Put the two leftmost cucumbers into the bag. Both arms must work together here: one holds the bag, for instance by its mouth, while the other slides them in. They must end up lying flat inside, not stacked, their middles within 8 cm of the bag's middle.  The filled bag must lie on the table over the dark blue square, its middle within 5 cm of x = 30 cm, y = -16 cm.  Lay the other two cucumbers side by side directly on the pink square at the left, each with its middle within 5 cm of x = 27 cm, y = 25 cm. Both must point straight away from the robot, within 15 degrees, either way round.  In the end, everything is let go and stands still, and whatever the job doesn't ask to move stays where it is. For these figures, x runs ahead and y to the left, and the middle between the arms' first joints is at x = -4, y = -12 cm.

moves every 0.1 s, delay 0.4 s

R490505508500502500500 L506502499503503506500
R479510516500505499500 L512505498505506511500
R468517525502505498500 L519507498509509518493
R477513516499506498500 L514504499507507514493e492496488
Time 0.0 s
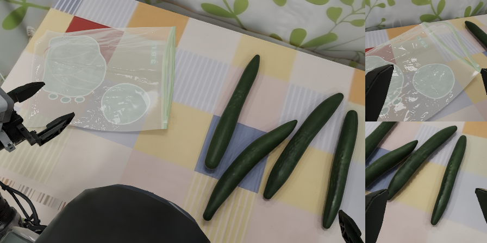C570 R573630262495559580600507502082e554625200 L445631309568527568572496430082e432642245

R473514519497507498500e506493498 L516505498509508516500e490494487
R465516527496511498495e506496508 L523506497511511519494
R439520536499509502495e497507520 L530507497514514523494
R427521541500511502495 L530509497515514527492
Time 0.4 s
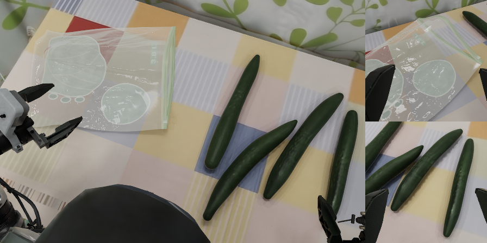C570 R565634268498557582600507498082e552629205 L449633308568532566567509426078e432642244

R423524542500512502500 L529509497515515528494
R427526540498511501500e467521539 L529509496515515528492
R438526537498510497500e467513531 L529510496514514527494
R451525534498510496495 L529511496514514527492
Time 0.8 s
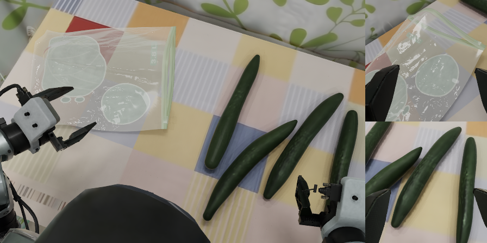C570 R559640277512558581599502484077e550632209 L456636307568541561551533421070e429640240

R451522535500509497495 L528511497514514527494
R461518529500508496500 L528511497514514527492
R466515525501507496500 L527511497514513526495
R479507515501503497500 L525515496512511523492
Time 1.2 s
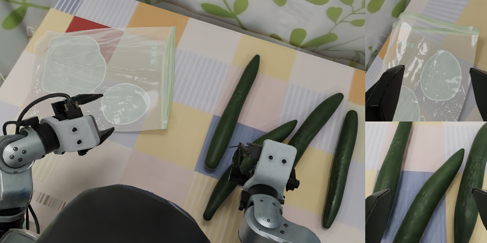C570 R536648291522559578595504470074e539639223 L466640306562554557521558422060e426638241

R489501507 L522518496511509520494
R494497502 L518522496508507515493
R494495502 L514524497506505512495
R494495502 L508515499504502506500
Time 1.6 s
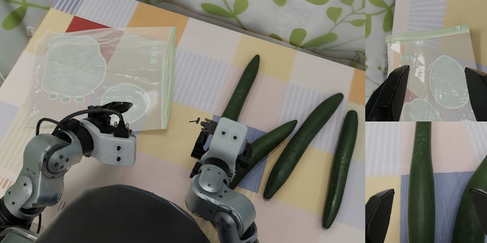C570 R523656301532559574592501460071e527641231 L477645305553564556486572432050e423635248

R494495502 L504504501503501503500e506506497
R494495502 L501498502
R496496502 L499497502
R498498501 L498497503
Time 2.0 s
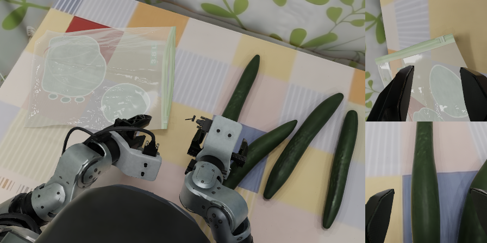C570 R522657302534559574591499459071e526641231 L483653303546568557467572439043e425636253

L499496503
L499497503
L500498502
hold
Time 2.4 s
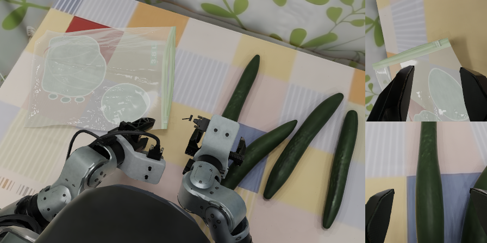C570 R521656302532558575592500460071e526641232 L484654302545569557465572440042e427637252

hold
hold
R501510503497500502500 L500505500506500496500
R502520506493499503500 L499511499511501493500
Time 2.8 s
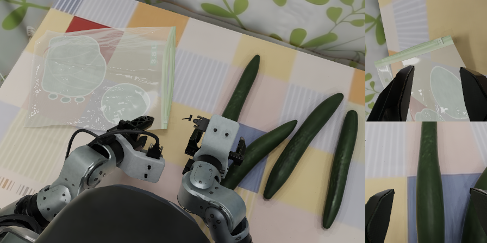C570 R521655302532558575592500460071e526641232 L483653303545568558465573441042e426637251

R505529508491499504491 L499518499517502490500
R506533509490499504491 L501518499521504488500
R506532509492500504486 L502522499521504487500
R506530509493500503490 L504523499521504487500
R507523507496501501491 L506522501516503489500
R507518506498501500495 L506521502512503493500
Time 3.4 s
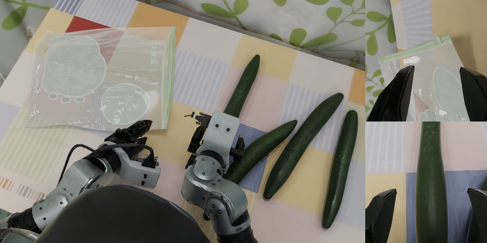C570 R522661305530563571592500462065e526640234 L482658303550554568471584454042e424636244

R505510503499501500460 L509515507507502496500
R503504502500500500460 L512512510503502498500
R502501501500500500463 L513508512
R502500501500500500463 L513507512
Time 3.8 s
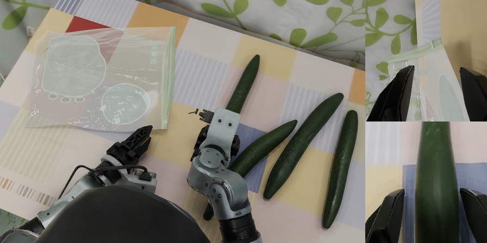C570 R523671307527569567593500462051e527639236 L483664305558528576484596477042e424637239

R502488500499500500463 L511506511
R502477500 L510506510
R506466496501498500490 L506500505501500497500
R510460494503495501490 L503494500505500494500
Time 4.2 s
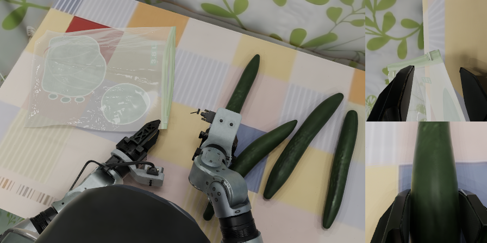C570 R523672308527570567592500462037e527638237 L488666310561521577486598484042e429640243

R519464483502488501490 L501487498508500491500
R526470474501483501490e530498484 L501483499510500490500
R534479464501477501490e549492467 L501485500508500492494
R537485459502473502490 L501488501506500495494
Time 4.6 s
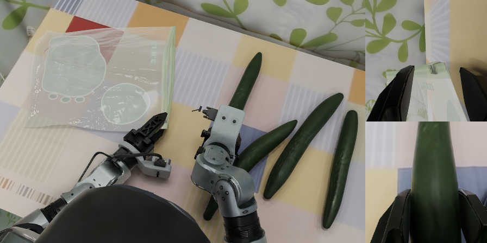C570 R524668307527571565593499463037e528638237 L491667313561520577486598485042e432641247

R539489458502471502490 L501493501503500497460
R530487463503468504490 L501497501502500498463
R524484475505468504490 L501500500500500499478
R520483484507467502490 L500500500500500500485
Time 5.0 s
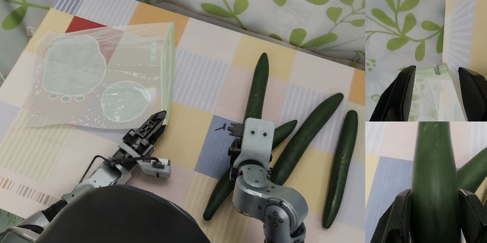C570 R537659295513572569599497484037e542635228 L491661313562504578498600497039e432642246

R508484494507465503490 L498499493499504499485
R505489496505464500490 L495498487498508498485
R501491499504465500490 L491496481498513495490
R502493498503467499490 L490494478497515493490
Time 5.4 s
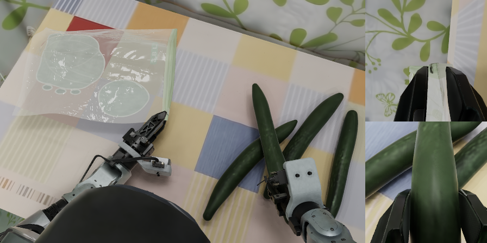C570 R548659279484574565597502523037e560620209 L491660314562501578499600499016e432642246

R503495497502472498490 L489493474496518493490
R504496496502477498490 L488493472495519492490
R505496498502487499490 L487493472495519492490
R506495501502495499490 L485495472495519492490
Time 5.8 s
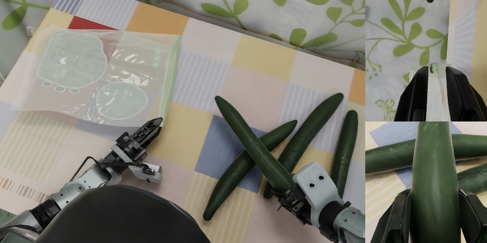C570 R548657277454571553578504562037e564612208 L489659309571501571500600499016e427638246

R507494503 L485495473495518493490
R506492505503501499490 L485496474495517494490
R506492506503502500490 L488498476495515495490
R506492506503502500490 L489500479496513497490
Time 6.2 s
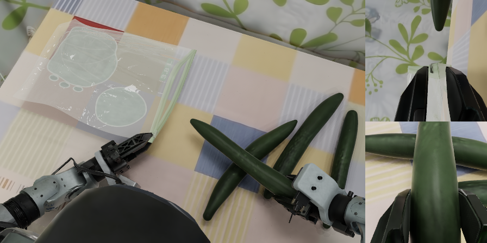C570 R547657274442571539559504580037e564613212 L485657299585497552506600495016e420631248

R506493505503502500490 L493501488497507498490
R503495503 L496502494498503499490
R502497502 L498502499
L498502499
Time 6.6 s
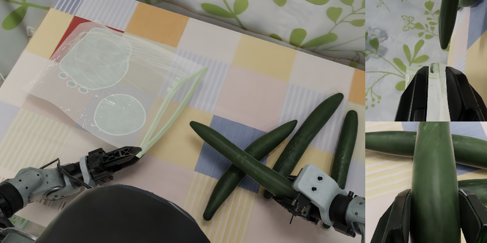C570 R547657274442572539559504581037e564613212 L480655291594492534512599490015e416626251

L498502500
L498502500
L498502500
L498501500
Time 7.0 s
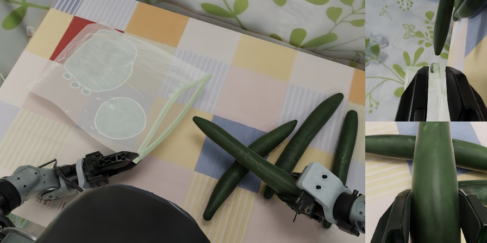C570 R548656275442571541559502580037e564612212 L479654288595491529513598488015e416626252

hold
hold
hold
hold
